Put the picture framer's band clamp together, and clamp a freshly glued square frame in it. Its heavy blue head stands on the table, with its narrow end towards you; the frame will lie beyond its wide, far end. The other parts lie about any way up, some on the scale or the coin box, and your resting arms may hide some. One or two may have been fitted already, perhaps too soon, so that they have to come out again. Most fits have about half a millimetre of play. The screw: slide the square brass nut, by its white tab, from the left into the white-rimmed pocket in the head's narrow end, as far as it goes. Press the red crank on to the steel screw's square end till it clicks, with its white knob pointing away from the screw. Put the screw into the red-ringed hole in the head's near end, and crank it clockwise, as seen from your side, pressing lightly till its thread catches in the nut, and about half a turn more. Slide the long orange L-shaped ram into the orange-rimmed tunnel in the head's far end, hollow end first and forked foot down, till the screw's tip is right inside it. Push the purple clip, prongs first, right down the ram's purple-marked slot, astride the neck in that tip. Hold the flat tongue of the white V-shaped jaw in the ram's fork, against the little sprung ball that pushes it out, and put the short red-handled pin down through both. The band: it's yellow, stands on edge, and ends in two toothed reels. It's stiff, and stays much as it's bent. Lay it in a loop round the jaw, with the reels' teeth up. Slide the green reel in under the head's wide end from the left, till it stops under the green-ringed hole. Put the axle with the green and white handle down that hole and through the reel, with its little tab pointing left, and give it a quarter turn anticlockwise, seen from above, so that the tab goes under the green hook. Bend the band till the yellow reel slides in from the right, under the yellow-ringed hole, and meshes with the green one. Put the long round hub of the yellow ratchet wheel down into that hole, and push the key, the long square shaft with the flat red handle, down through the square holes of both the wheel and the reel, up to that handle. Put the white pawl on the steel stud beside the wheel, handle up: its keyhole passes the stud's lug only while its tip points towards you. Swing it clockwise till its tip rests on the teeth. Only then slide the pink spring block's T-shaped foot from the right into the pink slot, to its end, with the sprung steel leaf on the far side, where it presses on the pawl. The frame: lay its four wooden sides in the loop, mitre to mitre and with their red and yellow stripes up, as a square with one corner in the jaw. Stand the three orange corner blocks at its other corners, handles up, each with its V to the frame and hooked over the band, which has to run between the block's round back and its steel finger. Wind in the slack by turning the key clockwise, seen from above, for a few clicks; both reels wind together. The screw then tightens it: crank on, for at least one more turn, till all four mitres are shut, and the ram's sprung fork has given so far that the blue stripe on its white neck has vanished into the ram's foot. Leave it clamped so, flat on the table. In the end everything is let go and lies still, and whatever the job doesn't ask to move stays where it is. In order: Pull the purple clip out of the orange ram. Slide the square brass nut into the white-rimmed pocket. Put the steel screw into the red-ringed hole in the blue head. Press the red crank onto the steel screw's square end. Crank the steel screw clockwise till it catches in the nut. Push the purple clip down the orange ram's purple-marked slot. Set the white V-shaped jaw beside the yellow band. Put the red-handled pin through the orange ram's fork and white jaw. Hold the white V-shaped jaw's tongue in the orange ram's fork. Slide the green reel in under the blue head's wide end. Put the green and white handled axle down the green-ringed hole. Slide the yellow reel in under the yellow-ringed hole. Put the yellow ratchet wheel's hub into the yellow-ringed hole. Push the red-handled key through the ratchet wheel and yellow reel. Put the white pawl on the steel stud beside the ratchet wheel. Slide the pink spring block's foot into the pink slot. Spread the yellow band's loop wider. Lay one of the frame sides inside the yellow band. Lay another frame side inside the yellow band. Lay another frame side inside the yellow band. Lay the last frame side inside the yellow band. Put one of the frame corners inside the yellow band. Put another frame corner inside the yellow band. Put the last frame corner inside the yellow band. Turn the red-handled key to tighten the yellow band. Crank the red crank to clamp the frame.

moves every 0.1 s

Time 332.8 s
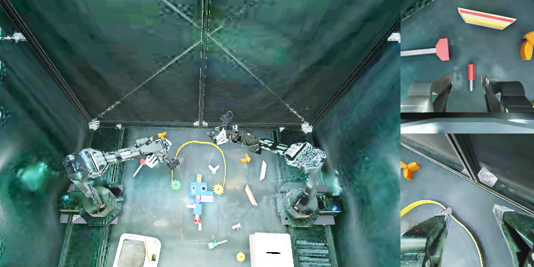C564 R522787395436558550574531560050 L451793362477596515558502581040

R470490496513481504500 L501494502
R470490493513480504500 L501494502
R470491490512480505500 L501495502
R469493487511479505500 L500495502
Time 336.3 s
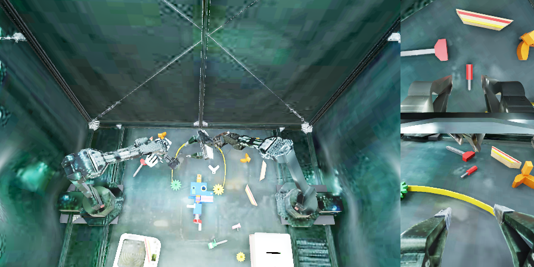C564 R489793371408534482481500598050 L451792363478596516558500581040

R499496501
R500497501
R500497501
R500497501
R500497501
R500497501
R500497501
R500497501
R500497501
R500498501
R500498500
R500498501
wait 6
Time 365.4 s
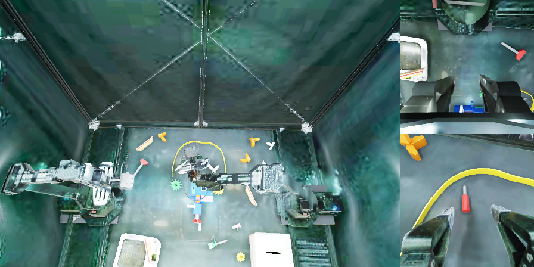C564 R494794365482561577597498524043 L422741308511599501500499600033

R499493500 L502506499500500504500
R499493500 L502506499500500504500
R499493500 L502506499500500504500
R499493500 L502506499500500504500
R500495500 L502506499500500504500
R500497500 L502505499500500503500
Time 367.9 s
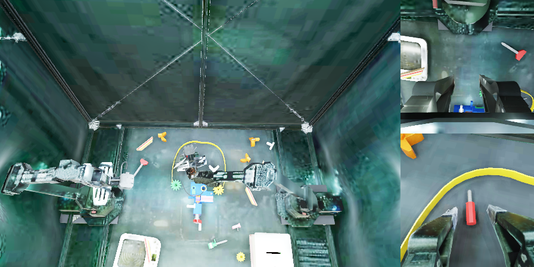C564 R491804371480561577597500526035 L422741308511599501500499600033

R500511502 L502506499500500504500
R499509501 L502505499500500503500
R499508501 L502505498500501503500
R499508501 L502506498500501504500
R499507501 L502506499500500504500
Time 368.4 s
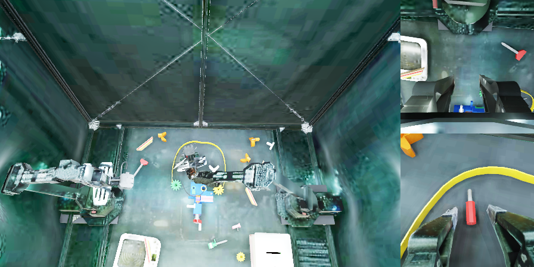C564 R491805371480561577597500526035 L422741308511599501500499600033

R499507501 L502505499500500503500
R499505501 L502505499500500503500
R500505501 L502506499500500504500
R500506501 L502506499500500504500
R500505501 L502505499500500503500
R500505501 L502505498500501503500
R500505501 L502506498500501504500
R500505501 L502506499500500504500
R500505501 L502505499500500503500
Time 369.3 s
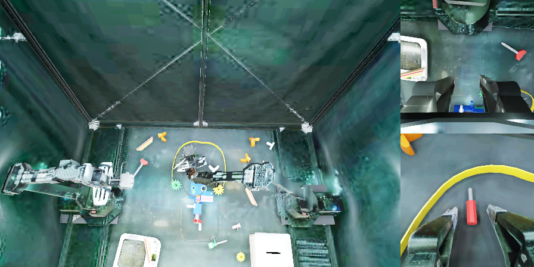C564 R491806371480561577597500526035 L422741308511599501500499600033

R500503501 L502505499500500503500
R500503500 L502506499500500504500
R500502500 L502506499500500504500
R501502499 L502505499500500503500
R501502499 L502505498500501503500
R501502499 L502506498500501504500
R501502499 L502506499500500504500
R501502499 L502505499500500503500
R501502499 L502505499500500503500
R501502499 L502506499500500504500
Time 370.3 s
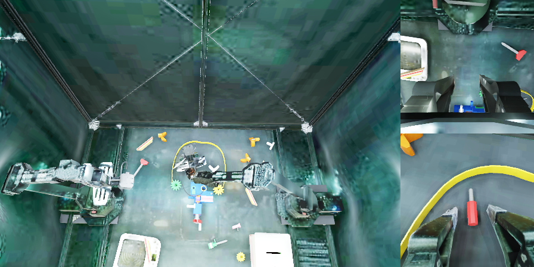C564 R490806371480561577597500526035 L422741308511599501500499600033

R501502499500500500465 L502506499500500504500
R501502499500500500465 L502506499500500504500
R501502500500500499480 L502505498500501503500
R501502499500499499490 L502505498500501503500
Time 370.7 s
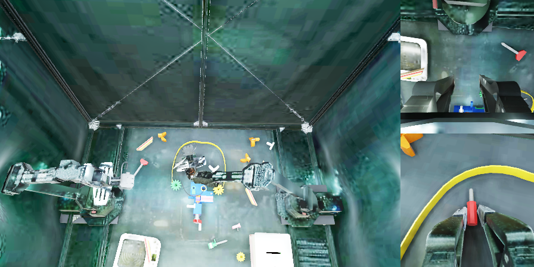C564 R490806371480561577597500525011 L422741308511599501500499600033

R502503499500500499490 L502505499500500503500
R501502499500500499490 L502505499500500503500
R501502500 L502504499
R502503499 L502504499
R501502499 L502504499
R501502499 L502504499
R501502499 L502504499
R501502499 L501503499
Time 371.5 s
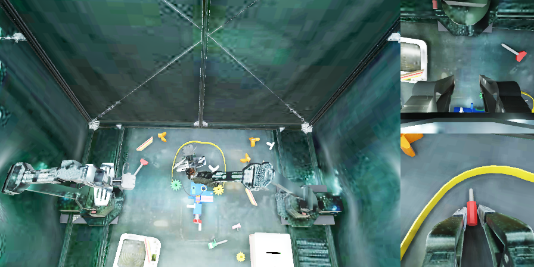C564 R490806371480561577597500525011 L422742308509600501500499600033

R501502499
R502502499
R501502499
R501502499
R501502499
R501502499
R501502499
R501491499 L512500497497505501500
R501480499 L524499493495510501500
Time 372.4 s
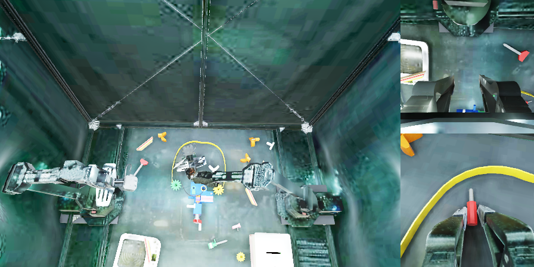C564 R490806371480561577597499525011 L423743307507600500502500600033

R504472494499498500490 L536498492492513500500
R506464490499497501490 L542497493491514499500
R505467490499497502490 L535497496492510498500
R511471482498495501490 L535497497492510497500
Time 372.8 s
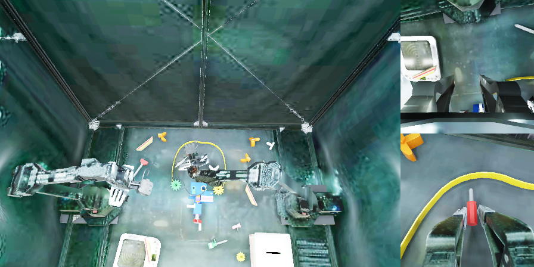C564 R493799370481562576596498526011 L435744305503599489519510598033

R517475473497493500490 L537497498492511496500
R518475469497492500490 L537498499492510495500
R520479468497491500490 L538499501491509494500
R524482468497491500490 L541500503491509493500
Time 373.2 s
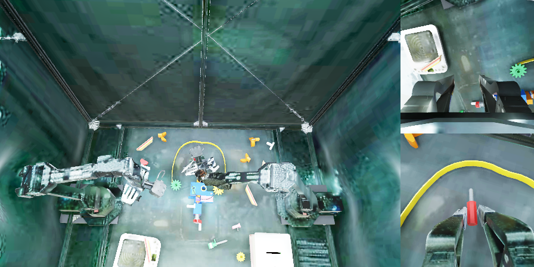C564 R501793361476566571594498534011 L449746304502597477534520592033

R525484469497491500490 L541501504491509493500
R527487470497492499490 L541501506491509492505
R528490471496492499490 L541502508491508491505
R530492472496492499490 L542503510491508490500
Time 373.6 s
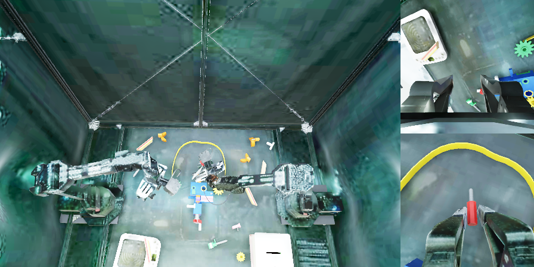C564 R511790352471569566591498542011 L463750305504594466546528584038

R520495480497494500490 L528499507494505493500
R521497480498494499490 L527500509495504492500
R526498478497494499490 L532501511494505490500
R531498475497492499490 L538504514493506489500
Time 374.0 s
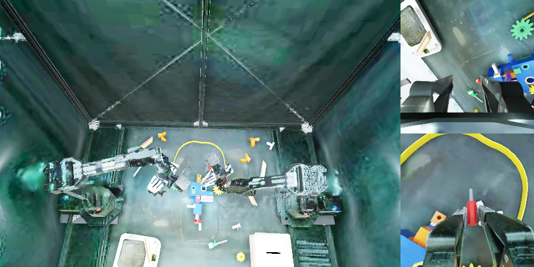C564 R519789346468572562588498547011 L473754308507591458554532578038

R521499482497494499490 L526499511495503491500
R522501483497495499490 L526499512496502491500
R527502482497495499490 L530502515495504489500
R532503478497494498490 L535505520494504487500
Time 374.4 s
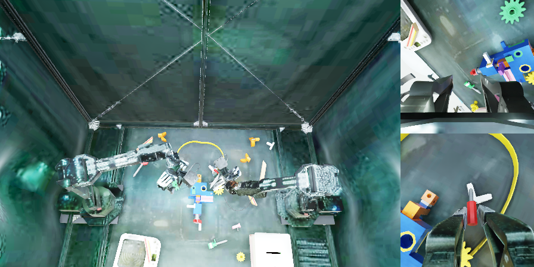C564 R526789342466574558586499551011 L481758311510588453559533574038

R522503483498495499490 L524499515496502490500
R519504486498495499490 L523499516497501490500
R520505487498496499490 L527501518496503488500
R522504486498496499490 L533505523495502486500
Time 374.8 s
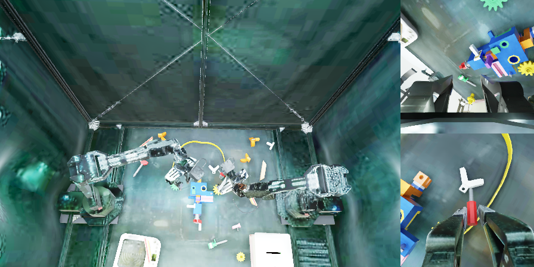C564 R535789337464576555583499555011 L491764317516583446566532569038

R515504489498496499490 L522499518497501490500
R508503493 L521500518498500490500
R504504495 L524502521498501488500
R503503497 L528506526497501486500
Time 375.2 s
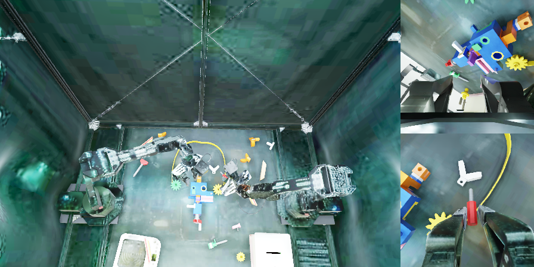C564 R537789336463576553582500557011 L499770323522579442570529566038

R503503497 L520499521498500489500
R503503497 L519499521499499489500
R503504497 L521502524499500487500
R503504497 L525506529499499486500
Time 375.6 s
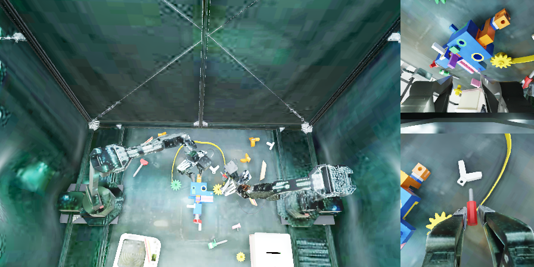C564 R537789336463576553582501557011 L505776329528575440573524564038

R503504497 L517499523499498489500
R503504497 L516499523500498489500
R503504497 L519502526500499487500
R502503497 L521507532500499486500
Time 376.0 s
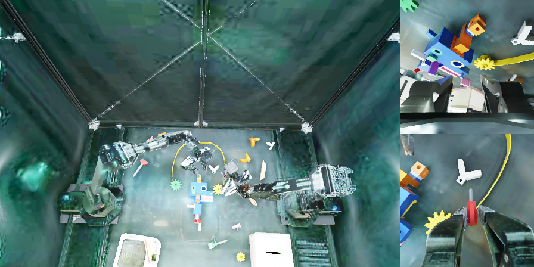C564 R538790335463576553582500557011 L510783336535570438575519564038

R501501498 L515498525501498489500
R500501498 L513498526501497489500
L514499525502498488500
L514501527502498488500
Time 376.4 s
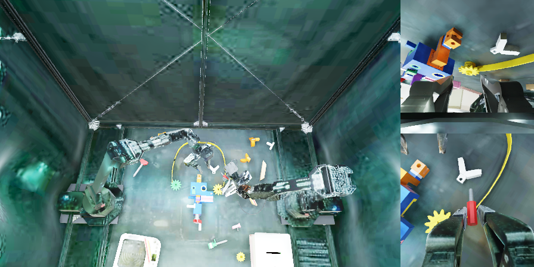C564 R538790335463577553582500557011 L514790343542567438575513565038

L512498526502497490500
L509490519501498492500
L508488516502498492500
L508488515502499492500
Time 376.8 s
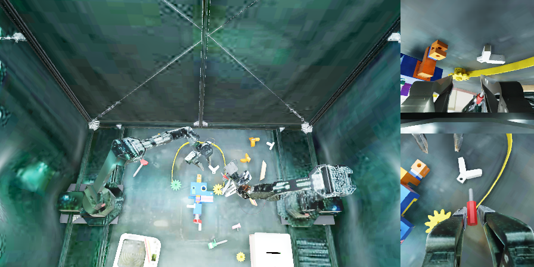C564 R538790335463577553582500557011 L516794348546565439574509566038

L507489515502499492500
L507487515502498493500
L506487515502498493500
L506485514502498493500
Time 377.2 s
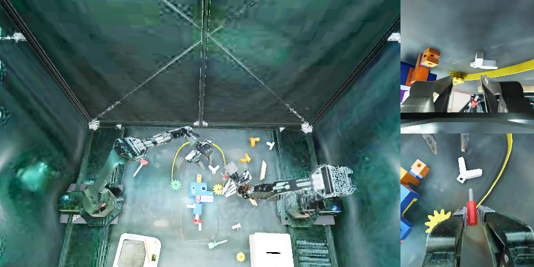C564 R538790335463577553582500557011 L517797351548563440574507567038

L506486513502499493500
L506485514503499493500
L506483512503499494500
L505481510502499494500
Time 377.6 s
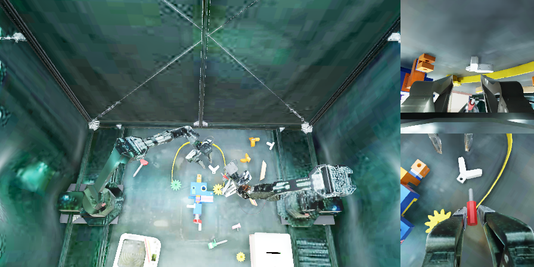C564 R538790335463577553582500557011 L518799352550563440574505567038

L504480508502499495500
L504479508502499495500
L504480508502499495500
L504480508502499495500
L504480508502499495500
L504479508502499495500
L504479508502499495500
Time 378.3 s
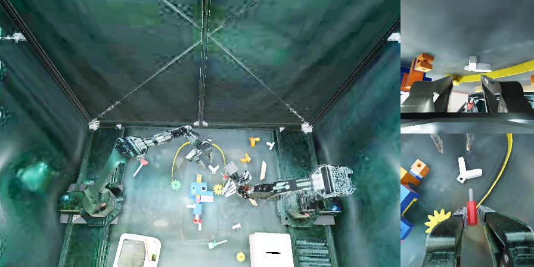C564 R538790335463577553582500557011 L518799353550562440574505567038

L502482506502499496500
L502482504502500496500
L503482505502500496500
L503482505502500496500
L502482504502500496500
L502483504502499496500
L502483504502499497500
L502482504502500497500
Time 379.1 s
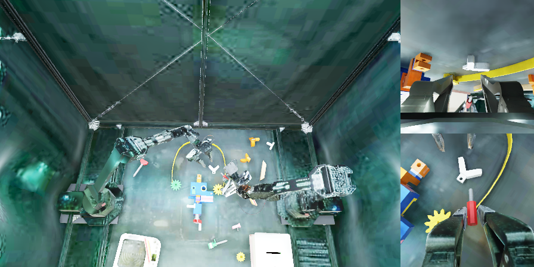C564 R538790335463577553582500557011 L518798353551562441574504568038

L501483503502500497500
L502482504502500497500
L502482504502499497500
L502478505502499496500
L503473505501500496500
L502474505501500497500
L503476505502500497500
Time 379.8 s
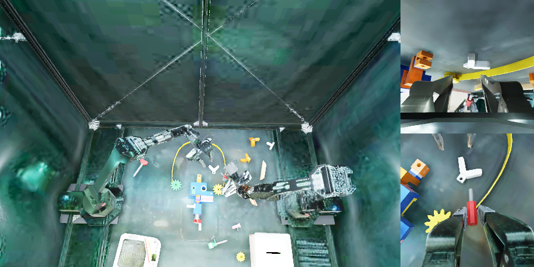C564 R538790335463577553582500557011 L518797353550562440574505567038

L502478506503499496500
L503478505503499496500
L502482504502499496500
L501485503502500496500
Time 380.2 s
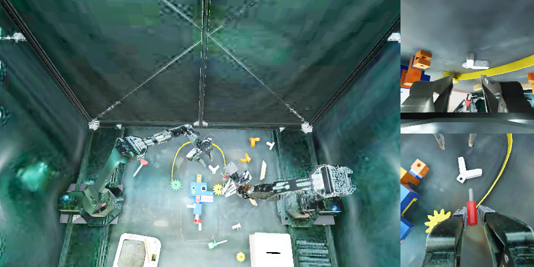C564 R538790335463577553582500557011 L519797354551562440574505567038

L501488502502500496500
L500488502502499497500
L501486502501499497500
L501485502501500497500
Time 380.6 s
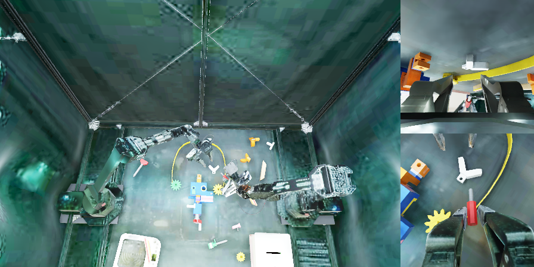C564 R538790335463577553582500557011 L519798354551562441574504568038

L501485502501500497500
L501484502501500497500
L501484502501500497500
L501484502501500497500
L501484502501500497500
L501484503502499497500
L501484503502499497500
L501485502501500497500
L501484502501500497500
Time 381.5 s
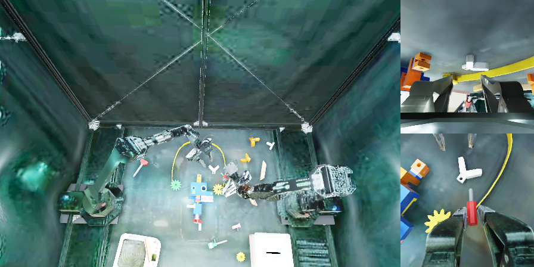C564 R538790335463577553582500558011 L518798354551562441574504568038

L501483502501500497500
L501484502501500497500
L501484502501500497500
L501480503501500497500
L502476504501500497500
L502476504502500497500
L502477505502499496500
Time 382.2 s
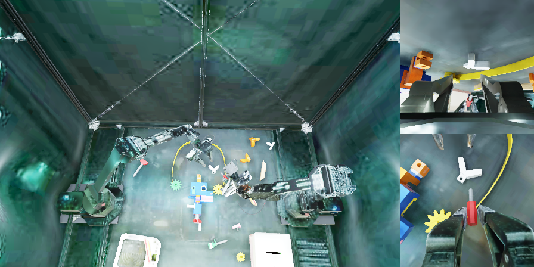C564 R538790335463577553582500558011 L518797353550562440574505567038

L502478505502499496500
L502478505502499496500
L502481504502499496500
L502484504502499496500
L502486503502500496500
L501486502502500496500
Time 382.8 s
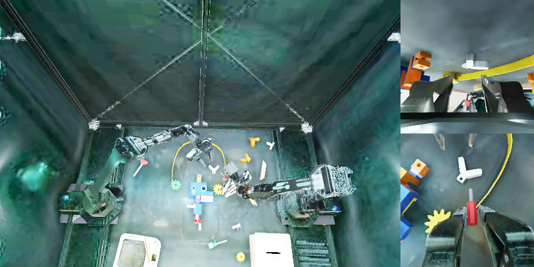C564 R538790335463577553582500558011 L519797354551562441574504567038

L501486502502500497500
L500486502501499497500
L501486502501500497500
L501485502502500497500
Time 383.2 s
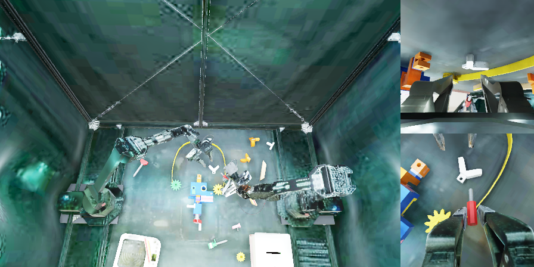C564 R538790335463577553582500558011 L519798354552562441574504568038

L501484502502500497500
L501485502502500497500
L501485502502500497500
L500485502501500497500
L500485502501500497500
L500485502
L500485502
L500485502
L501486502
L501489502
L500494501
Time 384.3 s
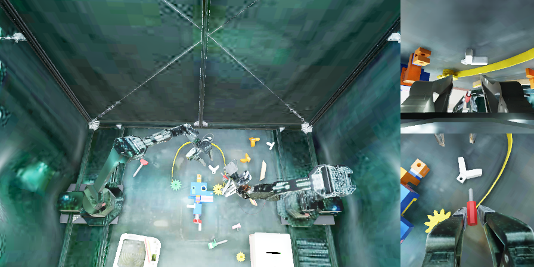C564 R538790335463577553582500558011 L519795354553561441574502568038

L501495501
L501495501
L500496500
L500496500
L500496500
L501496501
L501496501
L501497501
L501497501
L501497501
L501497501
L501497501
L501497501
L501497501
L501497501
L501497501
L501497501
L500497501
L500497501
L501497501
L501498501
L501498501
L501498501
L501498501
L500498501
L501498501
L501498501
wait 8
L501506498
L503513496
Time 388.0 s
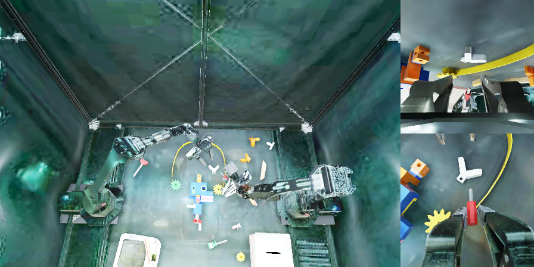C564 R538790335463577553582500558011 L519794354554561442573500568038

L503519494500499500496
L503526490
L501525490
L500527487498500503500
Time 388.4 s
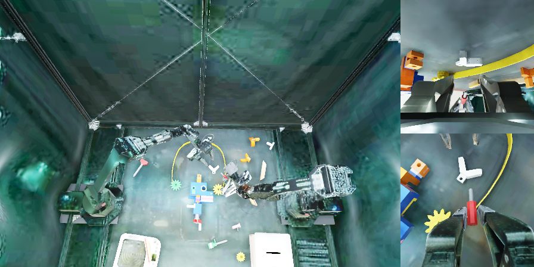C564 R538790335463577553582500558011 L521797355556561444572498569034

L500527487498500503500
L500527488498500503500
L500523488498501503500
L498522489498501503500
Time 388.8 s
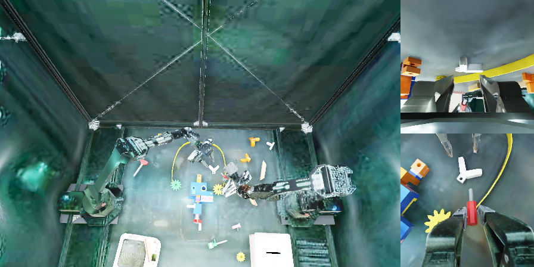C564 R538790335463577553582500558011 L521800354557561444571498570034

L497523491498501503500
L497524491498501503500
L497523491498501503500
L497523491498501503500
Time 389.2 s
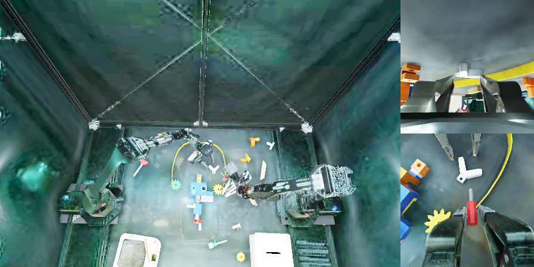C564 R538790335463577553582500558011 L522803354557561445571498570034

L497520491498502503500
L497518491498502503500
L497516491499501503500
L497514492499501503500
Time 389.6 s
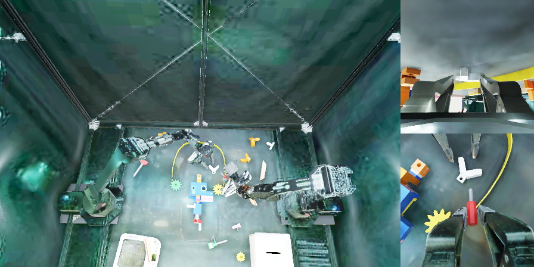C564 R538790335463577553582500558011 L521804354557561444571498570034

L497514491499502503500
L497513491498502503500
L497513491498502503500
L498512491498502502500
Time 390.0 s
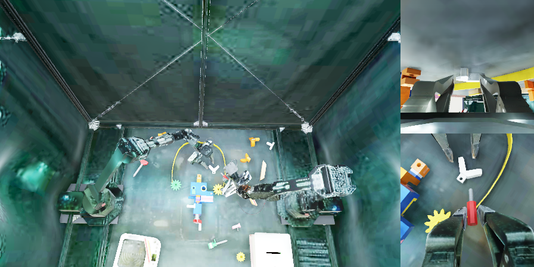C564 R538790335463577553582500558011 L521804354556561444571499570034

L498513492
L498513492
L498513492499501503500
L498512492499501503500
L498513492499501503500
L498513491499501502500
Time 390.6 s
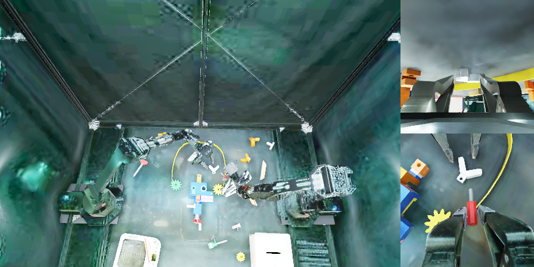C564 R538790335463577553582500558011 L521805354556561444571498570034

L498513491499501502500
L497512491498502503500
L497512491498502503500
L497512491498502503500
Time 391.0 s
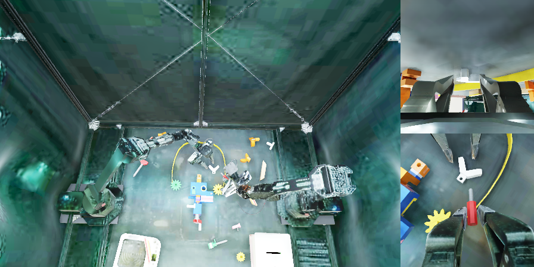C564 R538790335463577553582500558011 L521805353556561444571498570034

L498512492499501503500
L498512492498501503500
L498506492499501502500
L498500492499501502500
L498500492499501502500
L498501492
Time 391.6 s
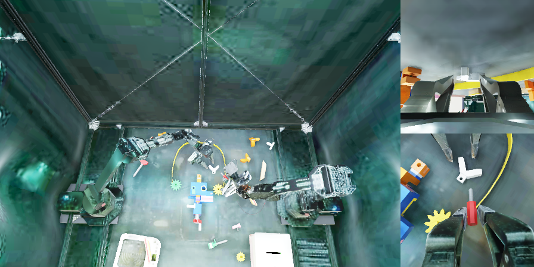C564 R538790335463577553582500558011 L521804353556561444571499570034

L499503492
L498504492
L499503492
L498504492
L498504492
L498504492
L498504492
L498504492
L499503493
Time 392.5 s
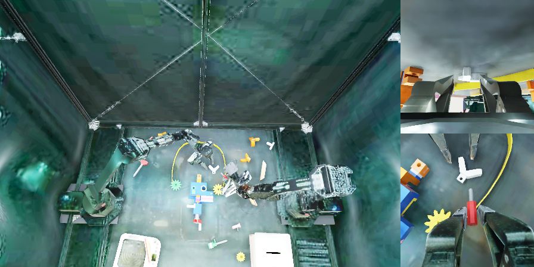C564 R538790335463577553582500558011 L521804353555561444571500570034

L499502495
hold
hold
hold
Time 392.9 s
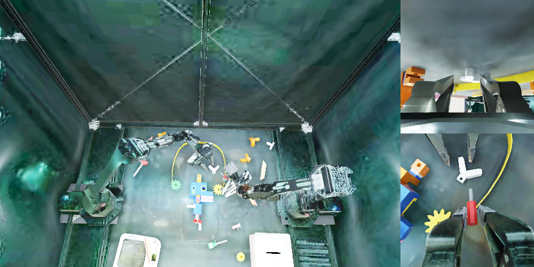C564 R538790335463577553582500558011 L521805351555561443572500570034

L500501501500500500465
L500501500500500500465
L500501501500500500479
L500501501500500500490
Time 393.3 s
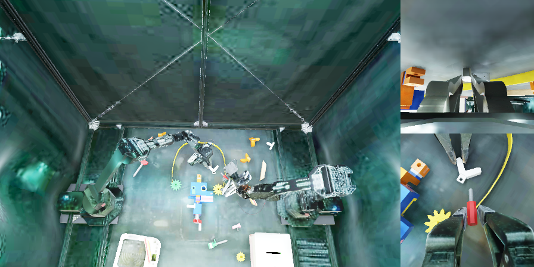C564 R538790335463577553582500558011 L521805351555561443572500569010

L500501501500500500490
L500501501500500500490
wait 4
L500500501500500500514
L500500501500500500512
L501500500500500500509
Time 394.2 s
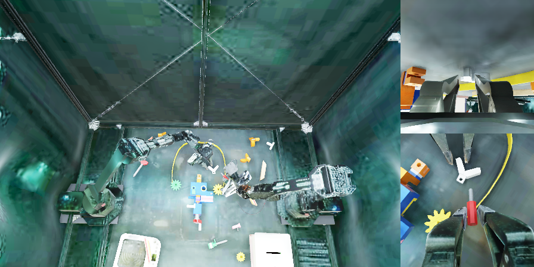C564 R538790335463577553582500558011 L521805351554561443572501569020

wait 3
L501503500
L501506499
L501506499
L501509498
